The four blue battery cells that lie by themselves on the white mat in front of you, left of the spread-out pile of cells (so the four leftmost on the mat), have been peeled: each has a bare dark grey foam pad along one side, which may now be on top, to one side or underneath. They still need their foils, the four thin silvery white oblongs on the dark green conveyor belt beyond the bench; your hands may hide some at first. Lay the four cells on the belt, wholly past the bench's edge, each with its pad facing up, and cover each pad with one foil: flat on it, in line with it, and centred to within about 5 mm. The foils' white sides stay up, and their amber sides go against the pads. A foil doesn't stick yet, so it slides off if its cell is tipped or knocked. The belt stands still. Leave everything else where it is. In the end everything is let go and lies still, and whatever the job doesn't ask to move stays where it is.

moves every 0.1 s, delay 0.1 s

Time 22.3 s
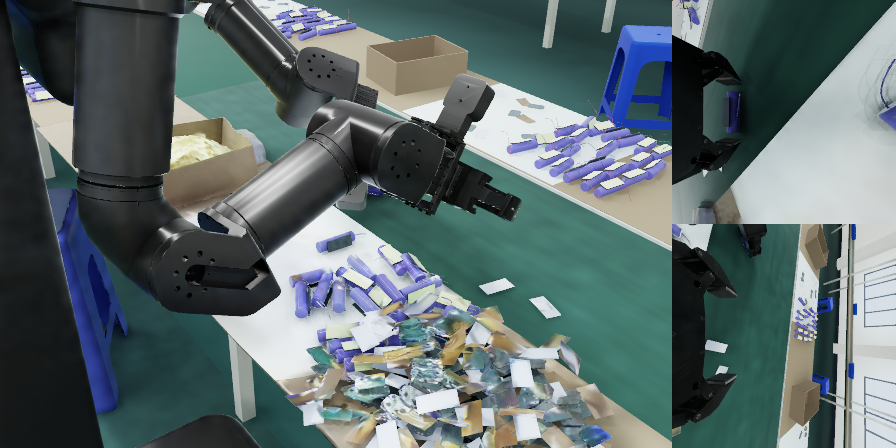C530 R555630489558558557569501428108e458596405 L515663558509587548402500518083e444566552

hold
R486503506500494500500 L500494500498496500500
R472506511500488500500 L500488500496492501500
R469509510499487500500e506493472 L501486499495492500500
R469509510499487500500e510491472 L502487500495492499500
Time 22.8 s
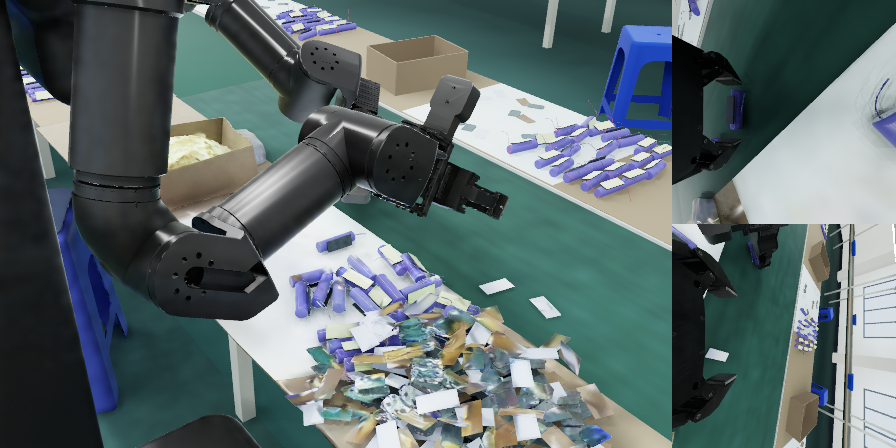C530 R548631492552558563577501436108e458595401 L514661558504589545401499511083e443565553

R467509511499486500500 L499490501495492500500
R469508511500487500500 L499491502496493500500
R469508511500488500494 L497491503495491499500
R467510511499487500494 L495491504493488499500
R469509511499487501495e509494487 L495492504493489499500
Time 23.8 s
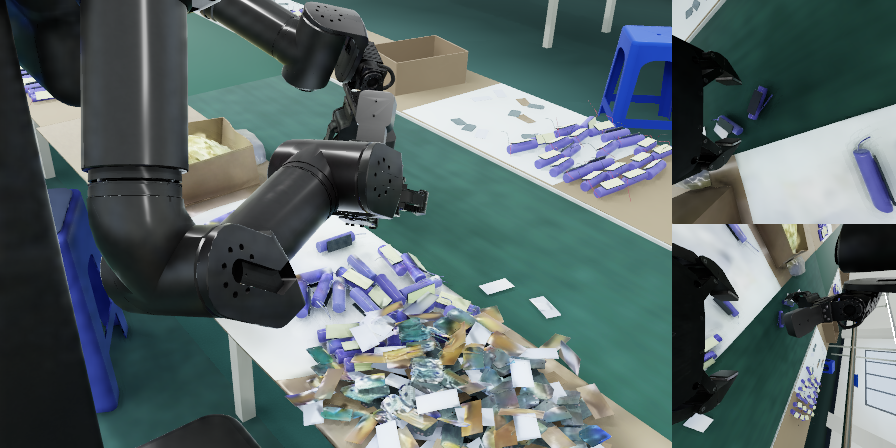C530 R517639504518558580597501478102e466590387 L509653561493597525403500476084e438564560

R471508511500488500500 L494495503494491498500
R472506512500488499494 L495495502495491498500
R468508512500486500494 L494494502494490498500
R471506511500487500495 L494495502494491498500
R472507511500488500500 L494495503495491497500
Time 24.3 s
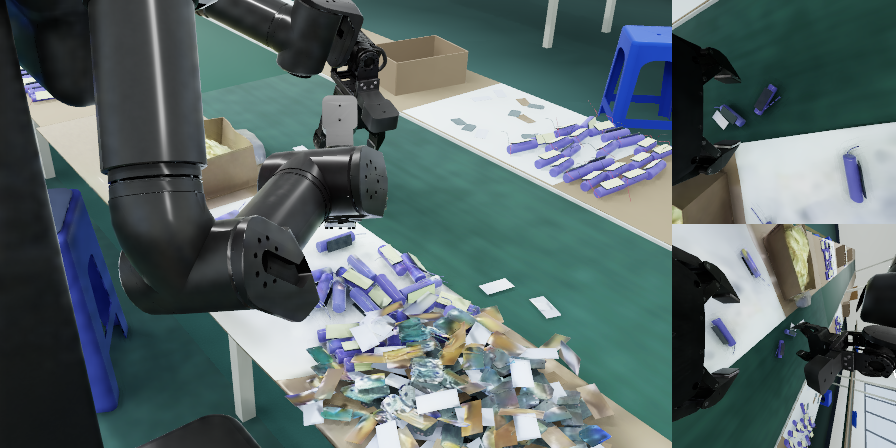C530 R501643510498557582600501501097e470590387 L505650563493599514409499459088e433565564

R469507513500486499500 L494495502495490496500
R471507511500487499500 L494495502495491497500
R472507511500488500500 L494495502494491497500
R469508512500487500500 L495494503494490496500
R471506513500487500500 L495495503495490497500
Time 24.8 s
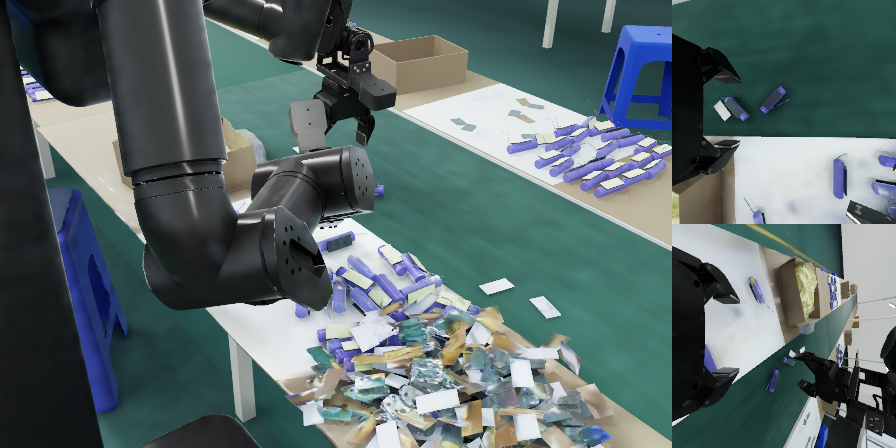C530 R485647516480558579597501524096e474591392 L502648565497600504417500444088e426566567

R471506513500487500494 L494495502496490497506
R469506513501487499494 L494494502495490496506
R471506512501488500495 L494495502495491496500
R471506512500487500500 L494495503496491496500
R469507513500486499500 L494495502496490495500
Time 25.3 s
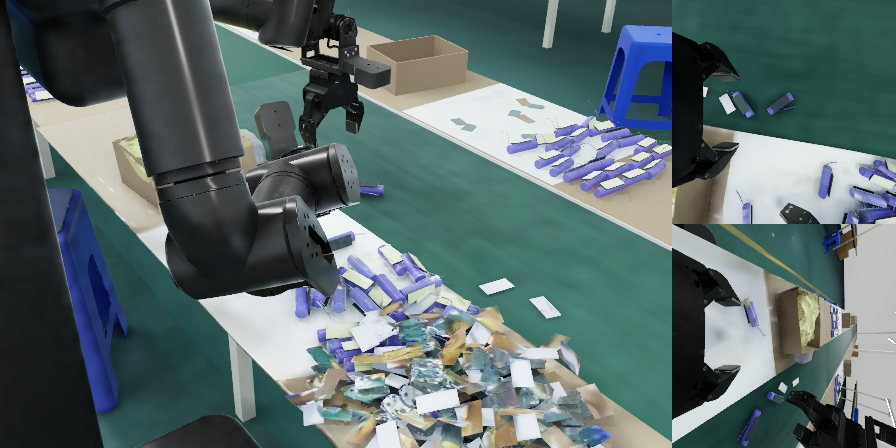C530 R469650522462557572589501546090e477593400 L499645567504600496428500430093e420567569

R471505513500487500500 L494495503496491496500
R471506512500488500500 L494495502496491496500
R470507513501487499500 L494494503496490495500
R470506512501487500500 L494495502496491495500
R486503507500493500500 L493494503496489494500
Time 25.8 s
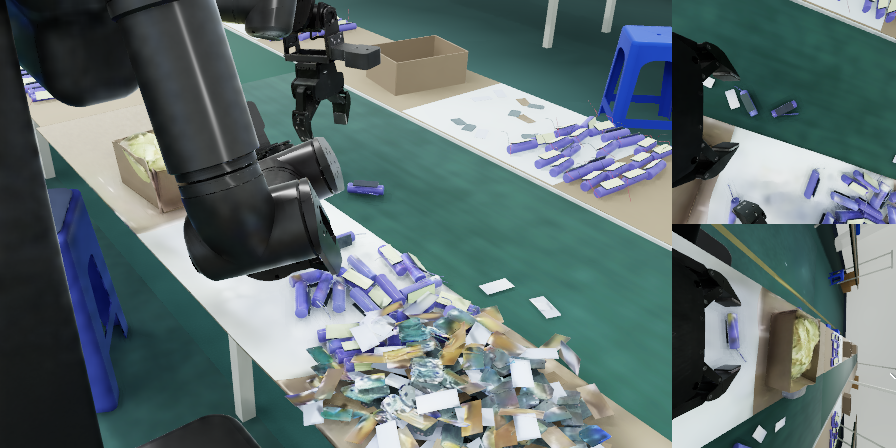C530 R453654528446557562575500566090e479595410 L496642569513599491441500419093e412571570

R498501503 L491493503495486493500
L490492505495486493505
L491492505496486492505
L491492505496485492505
L490493504496486492500
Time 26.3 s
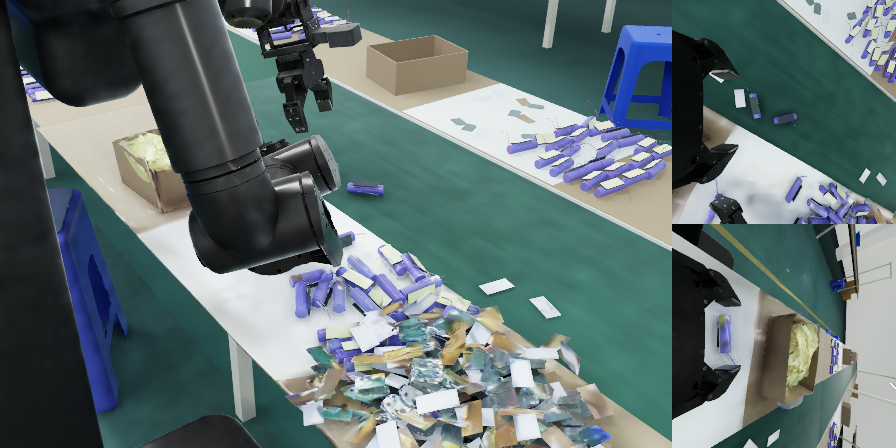C530 R451654529443557559573500569090e480595413 L492638572529595490463501407097e401576567

L491493503497486492500
L490493503497486492500
Re507498500 L491493503497486491500
Re507498500 L490493504497485491500
L490493503498485491505
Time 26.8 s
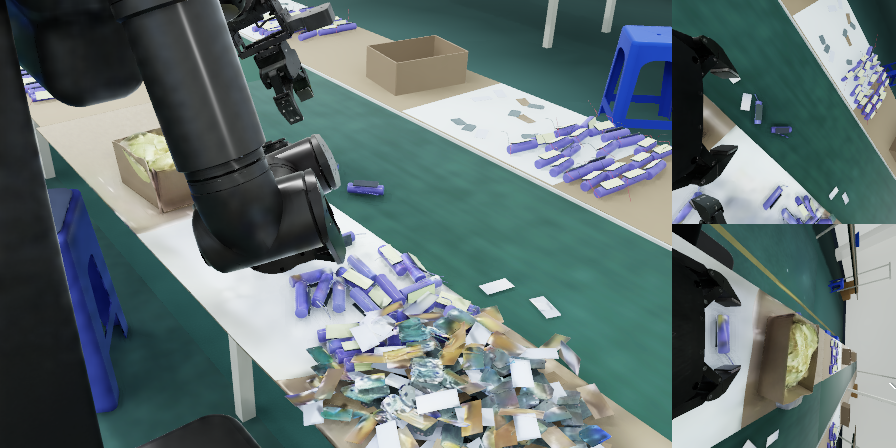C530 R451654529443557559572500569090e480595414 L488634576545589495488501401099e390585557

L490492505499485491505
L490492505499486491505
L489493506500486492500
L490493505501487492500
L492494503501489493500
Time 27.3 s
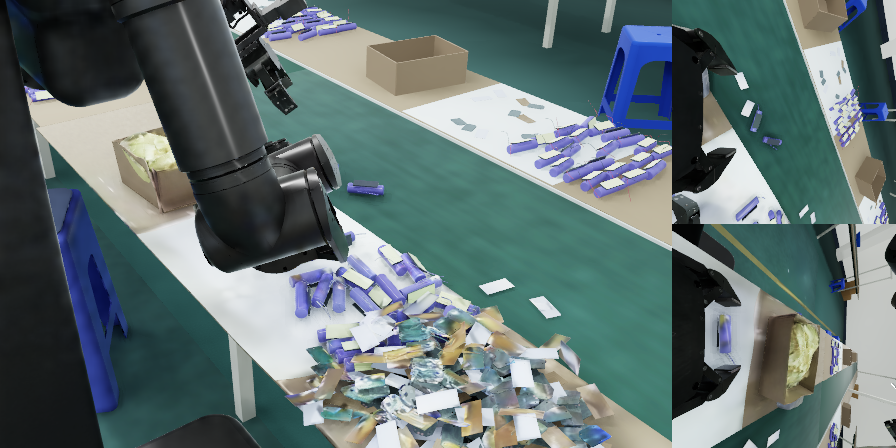C530 R451654529443557559572500569090e481594414 L483630579558581509514501401105e384593541

L494496502500491495500
L497497501500495497500
L497497502500495497500
L496496503501493496500
Re506498500 L495496502501492496500
